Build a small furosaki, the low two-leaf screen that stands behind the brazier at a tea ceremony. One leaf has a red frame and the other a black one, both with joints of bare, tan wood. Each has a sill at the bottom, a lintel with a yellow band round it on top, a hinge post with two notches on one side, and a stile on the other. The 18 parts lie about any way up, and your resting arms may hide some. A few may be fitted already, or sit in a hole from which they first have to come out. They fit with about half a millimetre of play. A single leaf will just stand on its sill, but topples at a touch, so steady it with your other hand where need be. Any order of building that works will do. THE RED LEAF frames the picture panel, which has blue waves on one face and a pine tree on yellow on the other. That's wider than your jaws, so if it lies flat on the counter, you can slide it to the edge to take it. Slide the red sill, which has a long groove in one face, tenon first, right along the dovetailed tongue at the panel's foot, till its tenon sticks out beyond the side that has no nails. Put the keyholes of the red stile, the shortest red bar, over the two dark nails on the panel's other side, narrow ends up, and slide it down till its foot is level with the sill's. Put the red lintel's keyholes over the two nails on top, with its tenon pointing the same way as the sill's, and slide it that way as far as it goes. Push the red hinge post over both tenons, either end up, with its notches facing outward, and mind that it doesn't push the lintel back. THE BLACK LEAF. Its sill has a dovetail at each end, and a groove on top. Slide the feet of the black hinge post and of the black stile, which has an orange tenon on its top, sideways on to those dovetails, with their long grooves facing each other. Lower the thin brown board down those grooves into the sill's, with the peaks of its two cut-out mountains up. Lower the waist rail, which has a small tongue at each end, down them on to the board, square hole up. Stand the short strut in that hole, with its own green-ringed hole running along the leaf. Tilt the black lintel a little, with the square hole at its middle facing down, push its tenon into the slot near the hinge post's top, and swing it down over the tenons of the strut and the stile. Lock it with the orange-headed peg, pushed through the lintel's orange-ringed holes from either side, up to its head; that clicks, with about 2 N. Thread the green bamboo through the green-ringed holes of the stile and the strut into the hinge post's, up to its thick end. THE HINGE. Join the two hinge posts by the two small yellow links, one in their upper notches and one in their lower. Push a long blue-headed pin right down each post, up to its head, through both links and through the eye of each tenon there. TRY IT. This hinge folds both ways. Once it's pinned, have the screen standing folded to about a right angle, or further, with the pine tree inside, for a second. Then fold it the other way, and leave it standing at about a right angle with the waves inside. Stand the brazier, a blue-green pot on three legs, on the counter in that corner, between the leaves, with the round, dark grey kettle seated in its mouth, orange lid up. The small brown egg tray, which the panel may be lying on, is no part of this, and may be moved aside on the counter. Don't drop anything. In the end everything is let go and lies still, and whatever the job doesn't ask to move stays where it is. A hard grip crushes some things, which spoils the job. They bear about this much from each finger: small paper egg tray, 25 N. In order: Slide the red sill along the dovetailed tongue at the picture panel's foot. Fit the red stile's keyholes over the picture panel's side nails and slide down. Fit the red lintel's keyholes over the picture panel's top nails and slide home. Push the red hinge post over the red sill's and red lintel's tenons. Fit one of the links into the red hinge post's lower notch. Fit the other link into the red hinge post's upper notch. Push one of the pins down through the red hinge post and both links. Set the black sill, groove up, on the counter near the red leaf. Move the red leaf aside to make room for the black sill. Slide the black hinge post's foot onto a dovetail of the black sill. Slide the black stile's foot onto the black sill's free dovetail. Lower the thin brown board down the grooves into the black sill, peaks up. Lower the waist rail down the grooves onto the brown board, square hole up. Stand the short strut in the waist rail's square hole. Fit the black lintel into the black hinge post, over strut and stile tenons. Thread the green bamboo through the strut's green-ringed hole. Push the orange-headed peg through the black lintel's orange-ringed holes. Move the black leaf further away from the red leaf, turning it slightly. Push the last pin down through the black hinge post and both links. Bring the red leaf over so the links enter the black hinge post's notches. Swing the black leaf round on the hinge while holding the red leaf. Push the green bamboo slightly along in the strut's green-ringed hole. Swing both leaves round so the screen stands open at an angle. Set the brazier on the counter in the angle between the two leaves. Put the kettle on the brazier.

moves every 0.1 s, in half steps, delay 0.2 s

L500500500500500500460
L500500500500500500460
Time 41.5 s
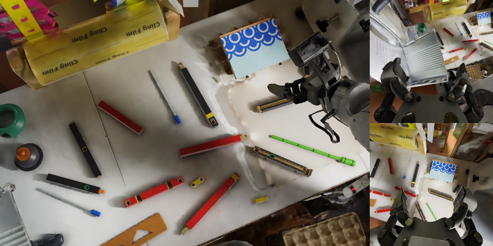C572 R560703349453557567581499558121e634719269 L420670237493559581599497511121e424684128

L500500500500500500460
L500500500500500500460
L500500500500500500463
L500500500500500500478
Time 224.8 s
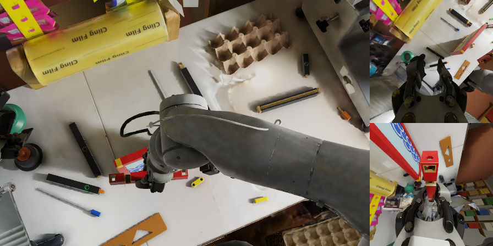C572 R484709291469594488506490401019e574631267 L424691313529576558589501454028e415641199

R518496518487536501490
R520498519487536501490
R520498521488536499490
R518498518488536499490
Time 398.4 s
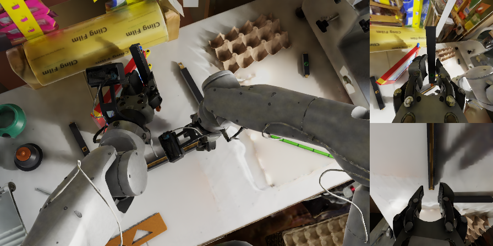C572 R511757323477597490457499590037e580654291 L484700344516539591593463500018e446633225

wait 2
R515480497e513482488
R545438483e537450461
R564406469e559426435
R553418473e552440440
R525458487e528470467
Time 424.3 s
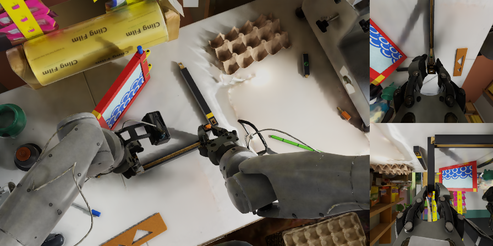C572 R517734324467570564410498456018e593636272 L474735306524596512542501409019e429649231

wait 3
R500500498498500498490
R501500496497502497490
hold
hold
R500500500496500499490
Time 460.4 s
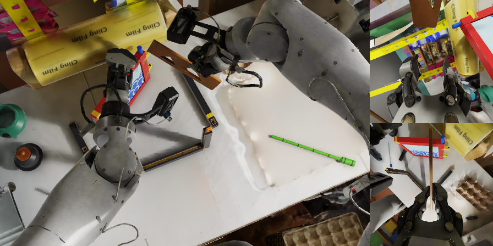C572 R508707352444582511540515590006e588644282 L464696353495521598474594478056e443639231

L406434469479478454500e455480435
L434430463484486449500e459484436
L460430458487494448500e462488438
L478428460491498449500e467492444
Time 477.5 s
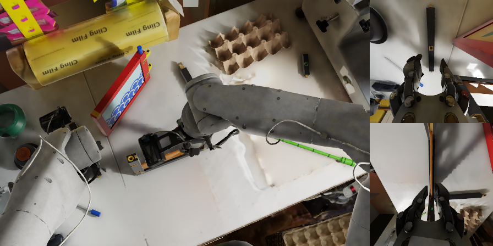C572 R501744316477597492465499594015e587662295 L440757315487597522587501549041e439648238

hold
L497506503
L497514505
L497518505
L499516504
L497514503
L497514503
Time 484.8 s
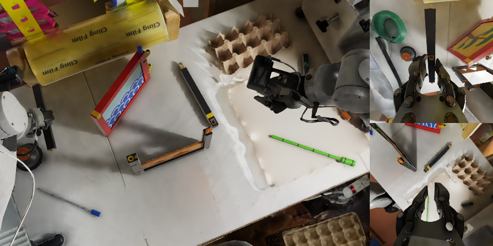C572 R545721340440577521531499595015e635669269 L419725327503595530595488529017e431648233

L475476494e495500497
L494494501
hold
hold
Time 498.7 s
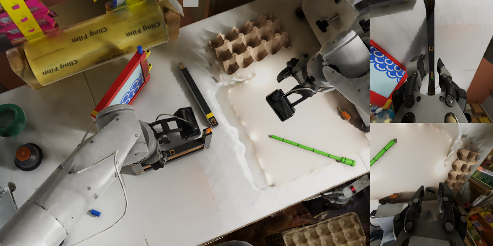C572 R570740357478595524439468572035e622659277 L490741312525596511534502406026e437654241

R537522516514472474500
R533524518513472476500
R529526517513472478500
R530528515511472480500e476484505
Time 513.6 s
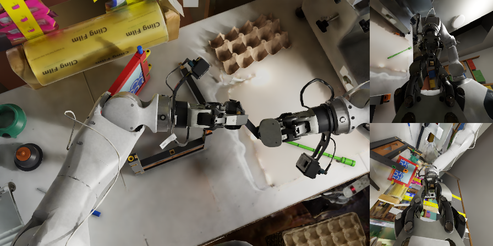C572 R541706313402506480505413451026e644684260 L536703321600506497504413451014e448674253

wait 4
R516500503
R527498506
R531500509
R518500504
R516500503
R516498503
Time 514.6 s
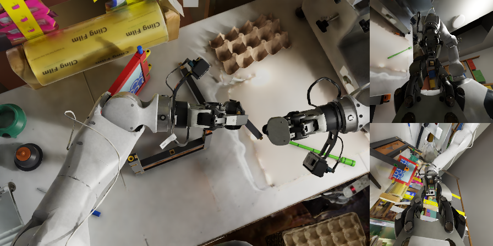C572 R546706314402505480505413452026e644682260 L535703321600506497504413451014e448674253

R515500505e503508495
R514500503e503510495
R514498503
R513496505
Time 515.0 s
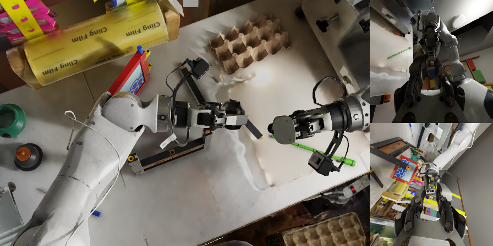C572 R549706315402506480505413452026e644681259 L535703321600506497504413451014e448674253

R511498505
R508500502
hold
hold
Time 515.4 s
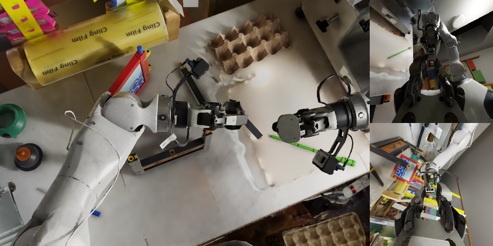C572 R551706315402505480505413452026e644682258 L535703321600506497504413451014e448674253

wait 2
R503496503486508497500
R505494505473518494500
R505496505469520491500
R505498503469520491500
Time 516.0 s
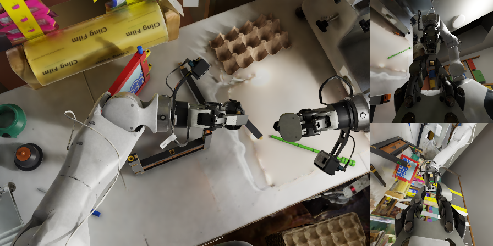C572 R551705316401505484503409458026e644678257 L536703321600506497504413451014e448674253

R505496503469520491500
R505496503467520491500
R507496504469520493500
R507496504469520493500
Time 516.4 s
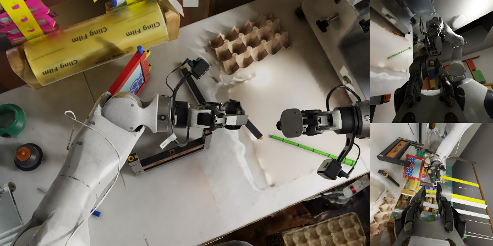C572 R552704317400508497493402481026e642667252 L536703321600506497504413451014e448674253

R505496503469520491500
R505496503469520491500
R507498504469520493500
R507500504469520493500
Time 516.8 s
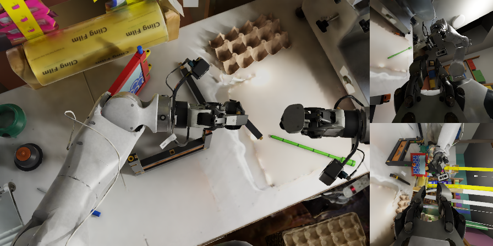C572 R554703319401513510487401506026e640659246 L536703321600506497504413451014e448674253

R507500506469520491500
R507502506469520491500
R507502506469520491500
R507500504469520493500
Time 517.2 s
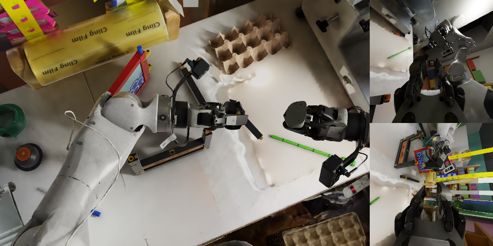C572 R555703320404521520486406531026e636651241 L536703321600506497504413451014e448674253

R507500504471520494500
R507500506471518492500
R507500506469518491500
R507502506469520491500
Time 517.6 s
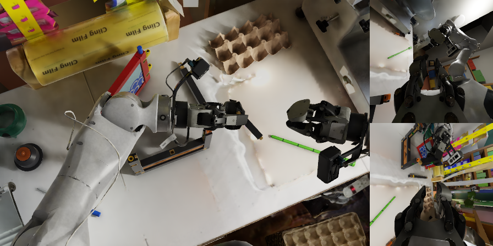C572 R557703321409531528488417554026e632645237 L536703321600506497504413451014e448674253

R505504503469520491500
R505504503469518491500
R507504506469518491500
R508504508469520491500
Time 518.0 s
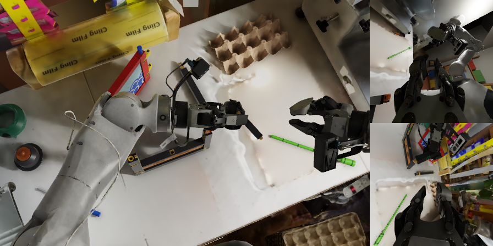C572 R559703323415542532494432573026e626639234 L536703321600506497504413451014e448674253

R509504506469520491500
R509504506469520491500
R509506506469520491500
R507508506470518489500
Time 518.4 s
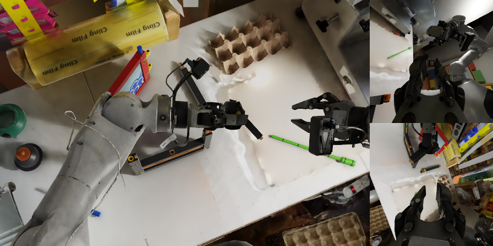C572 R560703324422554533504452587026e618633234 L536703321600506497504413451014e448674253

R509510506468518489500
R509508506467520491500
R509510506467520491500
R509510506468518489500
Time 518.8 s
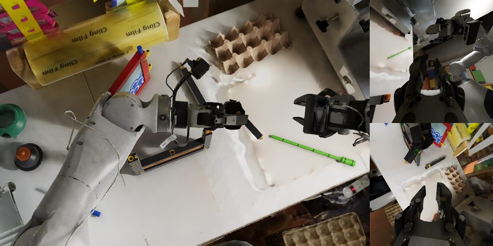C572 R562704325430565530515473595026e606627236 L536703321600506497504413451014e448674253

R511512506468520489500
R513512507470520489500
R503506503483510494500
R492494498491502502500e564522498
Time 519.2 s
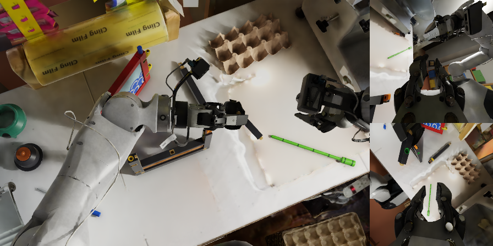C572 R564706326439575524529493595026e597625241 L536703321600506497504413451014e448674253

R492492498
hold
hold
hold
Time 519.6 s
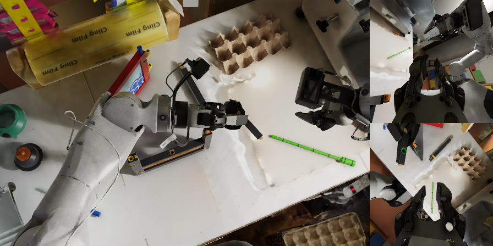C572 R564706327440577521532499595026e606628241 L536703321600506497504413451014e448674253

L498502500502500502490e498494498
L494508499504498509490e495488495
L488516499511498517490e490480492
L478518499518498520490e486474489
L471520500523498524490e485468486
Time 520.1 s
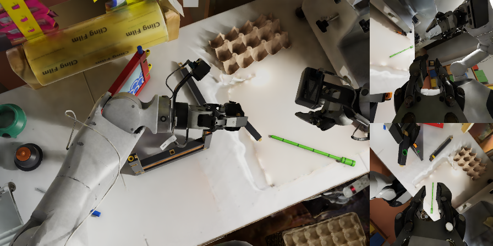C572 R564705326440577521532499595026e606628241 L535705320599511497508414449014e447673253

L463522500527500528490e483462482
L457520499528502531490e482460480
L453516498530502529490e480458477
L452512496533504528490e481456475
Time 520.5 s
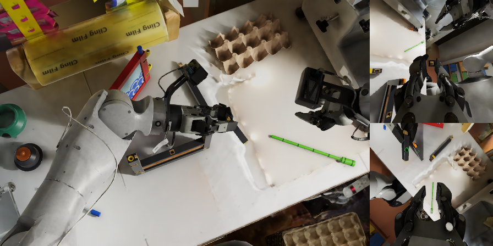C572 R564705326440577521532499595026e606628241 L529710320596529501523427436014e444667250

L452510494531506527490e481458473
L455504492527506524490e483462474
L459500491524506520490e485466476
L465498492521506517490e488472479
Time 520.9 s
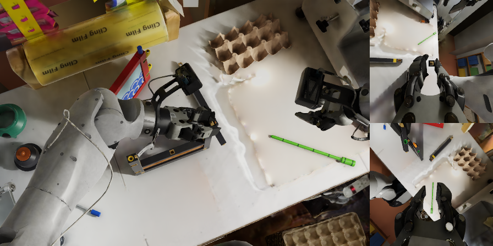C572 R564705326440577521532499595026e606628241 L520714319588547506533449420014e441659245

L473498494516506512490e491480484
L484496497509504506490e496488491
L492498498e499494496
hold
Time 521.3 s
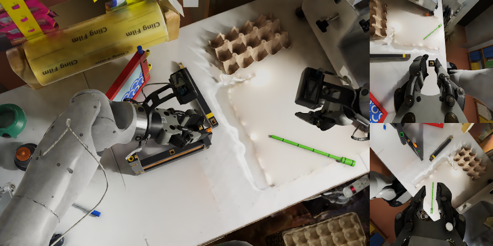C572 R564705326440577521532499595026e606628241 L514714317583555509533464413014e438654242

hold
L498498502
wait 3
L494506501502500502490e498498498
L484520500504498509490e495496495
L469536499509496516490e488492487
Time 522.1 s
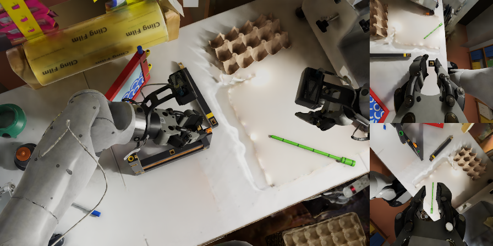C572 R564705326440577521532499595026e606628241 L513714317582556509534465413014e438653241

L460544497514496519490e483488482
L452548494518500520490e482486480
L451546491522502521490e482486478
L455540490522504521490e482486478
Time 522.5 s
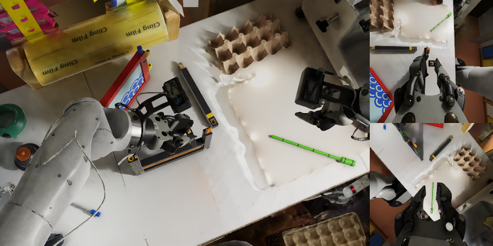C572 R564705326440577521532499595026e606628241 L506722317575564516539477411014e436652238

L464530486521508517490e484488480
L474522486516508512490e487490483
L486514491509504506490e492494490
L495504495e497498495
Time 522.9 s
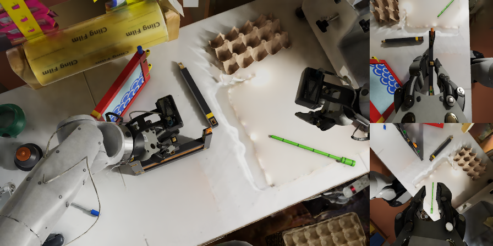C572 R564705326440577521532499595026e606628241 L498729315567571524537497407014e433649235

hold
hold
hold
hold
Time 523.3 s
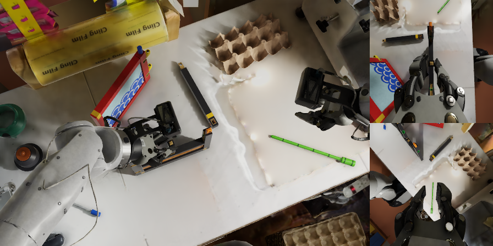C572 R564705326440577521532499595026e606628241 L497730314566571525536500407014e432649233

L500504502
L500508502
L502512500
L502512500
L502512500502500500490
L502512500
L501512496
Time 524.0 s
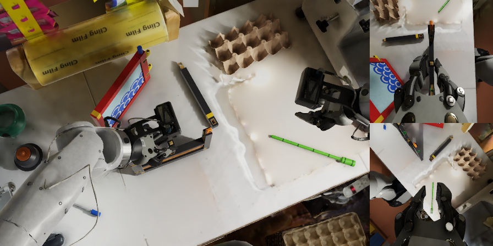C572 R564705326440577521532499595026e606628241 L497732315566571525536500407014e431649234

L500512498
L500510498
L500506498
hold
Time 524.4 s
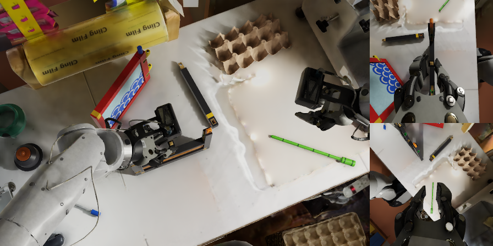C572 R564705326440577521532499595026e606628241 L497733315565571526536501407014e431650234

hold
L502504498500500502490
L502504498
L503508497
L500508500
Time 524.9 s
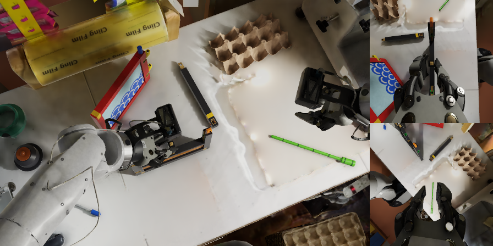C572 R564705326440577521532499595026e606628241 L497734315565571526536501407014e431650234

L500508500
L500508500
L502510500
L500510500
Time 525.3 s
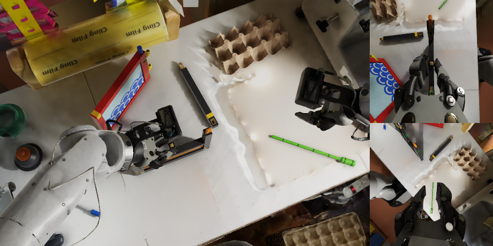C572 R564705326440577521532499595026e606628241 L497735314565571526536501407014e431650235

L500506500
hold
hold
hold
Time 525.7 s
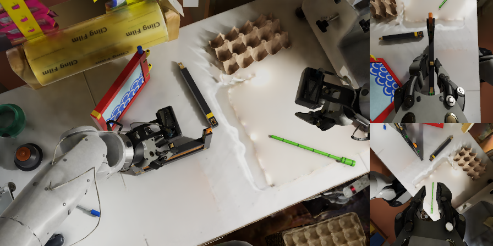C572 R564705326440577521532499595026e606628241 L497736314565571526536501407014e431651235

L502500500502500500514
L502500500502500500510
L500500498500500500507
hold
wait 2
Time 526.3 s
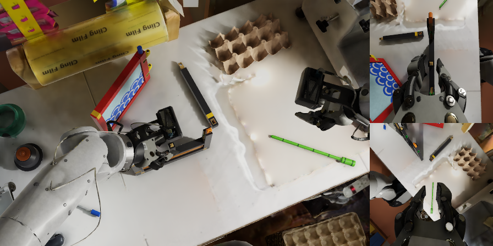C572 R564705326440577521532499595026e606628241 L497737314565571527536502407023e431651235

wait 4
L493490496
L485482495
L479478493
L485484495
L485484495
L481482492
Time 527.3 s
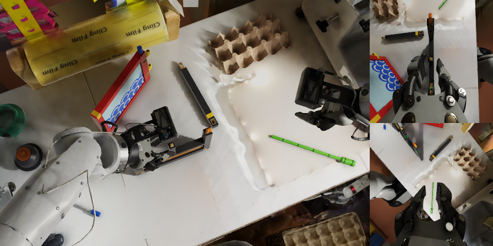C572 R564705326440577521532499595026e606628241 L494733313565571527536502407023e430649232

L479480493
L484486497
L492494498
L496498499
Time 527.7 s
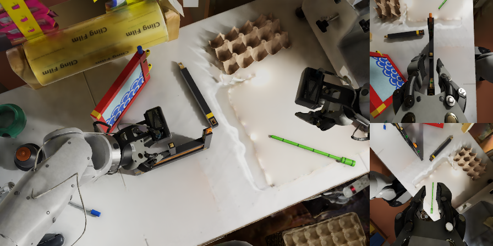C572 R564705326440577521532499595026e606628241 L491730312565571527536502407023e428648230

hold
hold
hold
R481520510498508500514
R465538521498516498514
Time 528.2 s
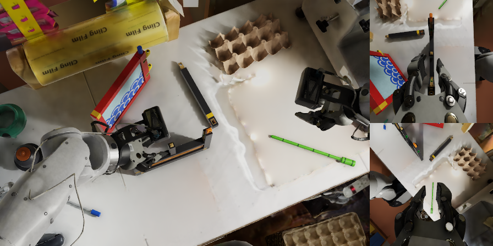C572 R564705326440577521532499595026e605627241 L490729312565571527536502407023e428647229

R455552517495518495509
R455552517495518495500e475498531
R457552517495516495500e484502533
R453548516495516497500
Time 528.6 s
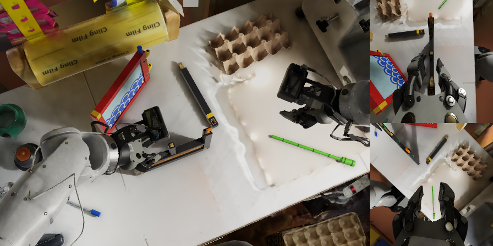C572 R558712331444578528543499590039e599626245 L490729312565571527536502407023e428647229

R455552519495518495500
R457554517495518495500
R458554515495518495500e460506540
R457552517495516495500
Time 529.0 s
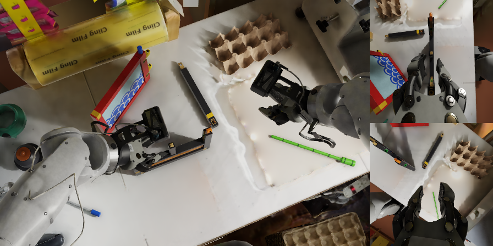C572 R549721336450580533555500583039e593626252 L490729312565571527536502407023e428647229

R455552517495516497500
R457550519495518495500
R455550519495518495500
R454550521497516495500
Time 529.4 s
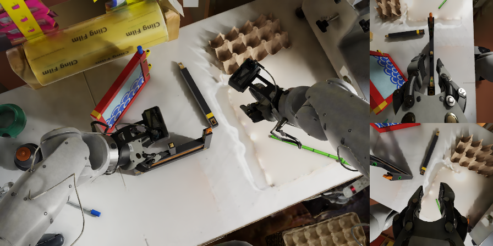C572 R540731340456582538566501575039e584628260 L490729312565571527536502407023e428647229

R457552519497516495500
R455552519495518495500
R455552519495518495500
R455552519497516495500
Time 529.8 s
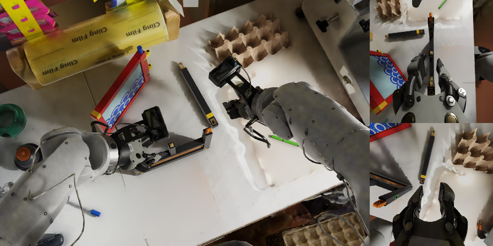C572 R532740345464584542576501564039e575632267 L490729312565571527536502407023e428647229

R459548518497516495500e469534538
R464540515497514497500e476530534
R469532512496510499500
R483520504
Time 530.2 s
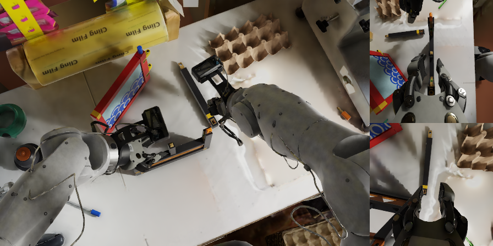C572 R523749350472585544584499554039e567637274 L490729312565571527536502407023e428647229

R485518503498504498500
R486518507498506498500
R485518505498506498500
R489514504
